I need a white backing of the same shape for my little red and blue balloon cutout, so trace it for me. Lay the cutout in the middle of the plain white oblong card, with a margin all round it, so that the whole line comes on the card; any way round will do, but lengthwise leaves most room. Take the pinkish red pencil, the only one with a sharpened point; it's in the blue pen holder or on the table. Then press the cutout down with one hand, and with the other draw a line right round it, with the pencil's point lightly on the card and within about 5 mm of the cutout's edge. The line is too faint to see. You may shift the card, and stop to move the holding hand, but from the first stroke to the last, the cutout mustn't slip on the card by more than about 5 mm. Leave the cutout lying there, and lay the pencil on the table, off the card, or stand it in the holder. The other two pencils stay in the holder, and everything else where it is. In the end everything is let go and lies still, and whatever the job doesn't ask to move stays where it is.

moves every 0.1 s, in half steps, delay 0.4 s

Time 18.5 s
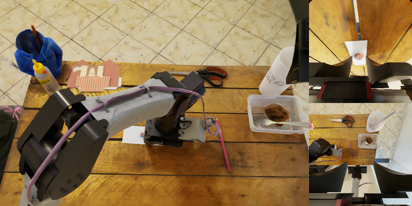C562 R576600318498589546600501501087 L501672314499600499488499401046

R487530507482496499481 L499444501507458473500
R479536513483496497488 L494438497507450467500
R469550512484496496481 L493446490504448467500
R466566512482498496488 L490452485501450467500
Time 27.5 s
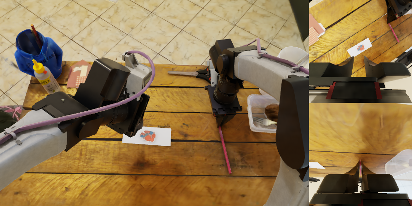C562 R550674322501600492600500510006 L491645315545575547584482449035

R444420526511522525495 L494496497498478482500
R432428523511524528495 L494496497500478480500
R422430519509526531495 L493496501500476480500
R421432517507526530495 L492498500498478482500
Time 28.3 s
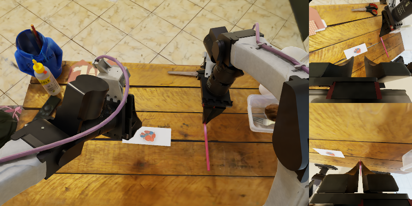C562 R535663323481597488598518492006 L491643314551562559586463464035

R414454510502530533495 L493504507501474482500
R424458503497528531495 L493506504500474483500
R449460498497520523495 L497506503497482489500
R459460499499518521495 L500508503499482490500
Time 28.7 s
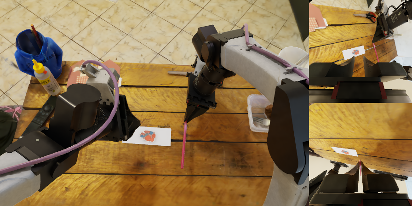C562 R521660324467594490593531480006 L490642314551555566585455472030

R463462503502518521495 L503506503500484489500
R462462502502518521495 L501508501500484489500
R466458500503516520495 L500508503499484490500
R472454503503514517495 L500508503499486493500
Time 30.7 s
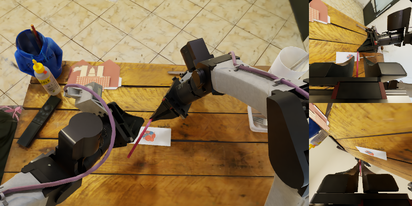C562 R501658323436577498567555450006 L491645315543540581576435491030

R501496504
R500496506 L501496501
R500496506 L501496501
R500496506 L503494503
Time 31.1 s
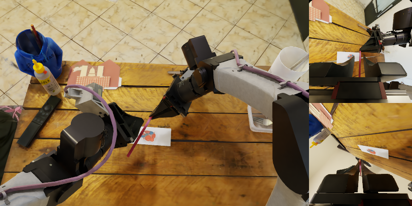C562 R501657323435576499567556451006 L491646315542541581577436492030

R500496506 L503494503
R501498504 L503494503
L503494503
L503492503
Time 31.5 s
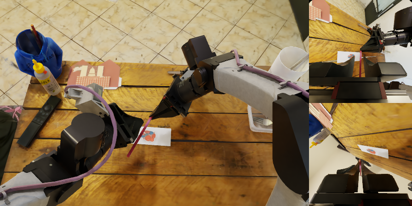C562 R500656323435576499567556451006 L491646315542541581577436493030

L501494501
L514502497504504496495
L523512491506506494495
L524522487504508496500
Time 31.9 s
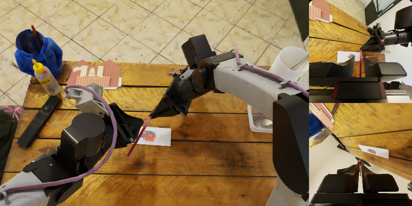C562 R501656324435576499567556452006 L491646315542541581577436493030

L511540477
L504544476496502504500
L500538477496498504500
L496534482496496504500
L497538480494498503500
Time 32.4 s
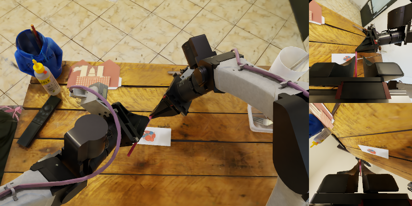C562 R501656324435576499567556452006 L496645315547535581574434486025

L498540476494500503500
L500542475493502504500
R496498499 L498540476493502504500
R496498499 L497540477492504503500
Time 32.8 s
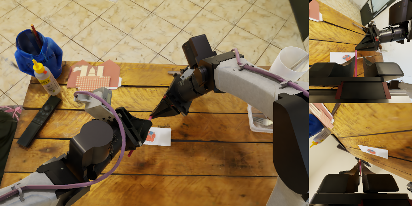C562 R501656324436577500567556452006 L497646314545534582574434487025

R496496499 L496538476490504504500
R496496499 L496538476490506504500
R496496499 L496536476490506504500
R496496499 L496536476490506504500
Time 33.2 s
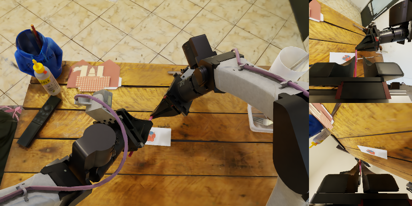C562 R501657324437577500568556453006 L497647314544533584574434487025

R496496499 L497536477492506506500
R496496499 L500526480493506504500
L503510491
R497498500 L503506494
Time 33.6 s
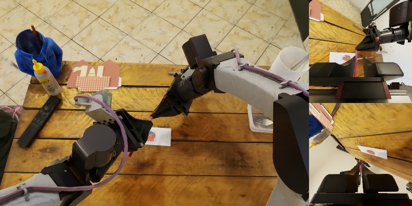C562 R501657324436577500568556452006 L497648314544534583574434488025

L501506496
L501506496
L501504496
L500504497
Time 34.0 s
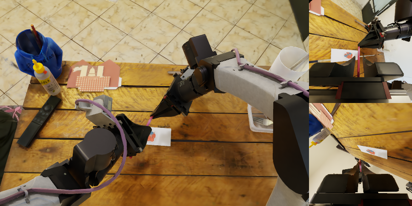C562 R501657324436577500568556453006 L497651312545537581575434489025

L500504497
L500504497
L500504497
hold
L501502499500500500475
L500502500500500500475
L499502501500500500490
L501498501500500500495
L501498501500500500495
L501498501501500499495
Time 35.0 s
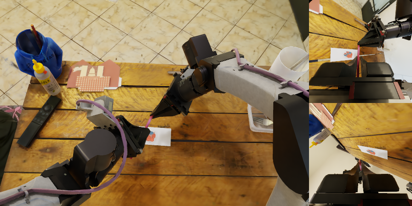C562 R501656324436577500568556453006 L497651311545537581575435489006

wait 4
R499498499499500501518
R499498499499500501518
R499500499501498501514
R501502499506494500500 L497494506
R504504499507492499500 L496494507
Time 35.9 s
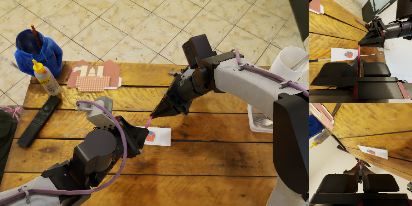C562 R501656324436577500567556450009 L497651311545537581575435488006

R504504499507492499500 L497494506
R513496504507494499500 L494492500
R521490510504496499500 L490490493
R528484514508496497500 L487486490496496499495
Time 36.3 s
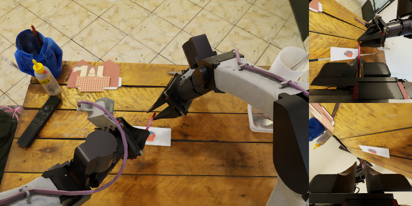C562 R500656324435576500565555448024 L497652311546538580575435488006

R534486522517496494500 L487472493496492493495
R535494518528490489500 L490450504489484483495
R534498517540486486500 L492444511479478479495
R534502514548482483500 L496432521474472472495
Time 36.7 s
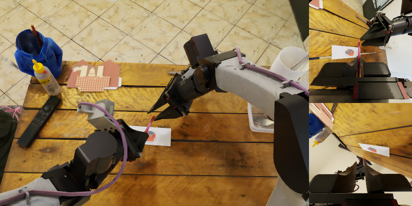C562 R501653324432573498564558450024 L495656307545545577578438491006

R537510511551482480500 L502416533474468466495
R541528501547484476500 L500418534473466465495
R541540498544486473500 L500420534471466466495
R540544497545486471500 L499424535471466466495
